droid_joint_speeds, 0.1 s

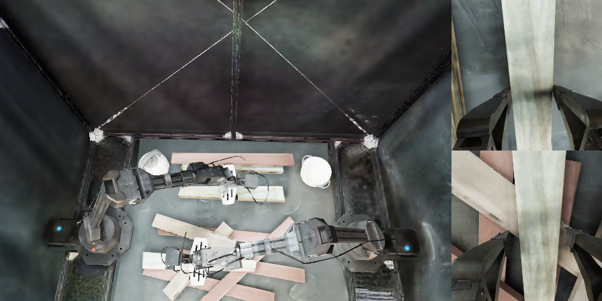R joints 10 45 -31 -4 61 13, -90 122 41, 0 25 -97, 100 -2 -1, 62. L joints 22 29 1 -6 46 26, 178 -8 35, 1 -26 -97, -100 -1 0, 47. Camera -190 11 1251, 41 1 -91, 3 -100 0

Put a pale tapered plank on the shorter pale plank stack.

[0.01, -0.01, 0.04, 0.00, -0.03, -0.03, 0.05, 0.00, 0.00, 0.00, 0.00, 0.00, 0.00, 0.41]
